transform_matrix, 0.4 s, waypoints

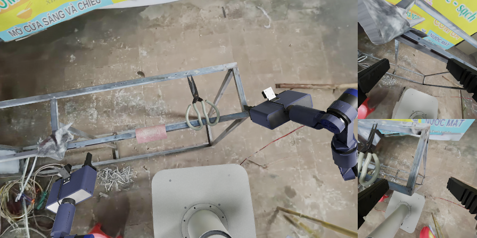R 505 -158 1066, 42 31 -85, 38 -91 -14, 82. L 364 432 1017, 78 1 -63, 32 -87 38, 82. Camera 306 111 1952, 18 -1 -98, -8 -100 0
right matrix: 0.823 0.383 0.419 0.505 0.267 -0.912 0.311 -0.158 0.501 -0.144 -0.853 1.066; gripper: 0.082
left matrix: 0.543 0.321 0.776 0.364 0.499 -0.867 0.010 0.432 0.675 0.382 -0.631 1.017; gripper: 0.082

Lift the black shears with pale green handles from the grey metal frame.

right matrix: 0.838 0.235 0.493 0.474 0.188 -0.972 0.144 0.011 0.513 -0.028 -0.858 1.086; gripper: 0.081
left matrix: 0.542 0.320 0.777 0.364 0.499 -0.867 0.008 0.432 0.676 0.383 -0.629 1.018; gripper: 0.081
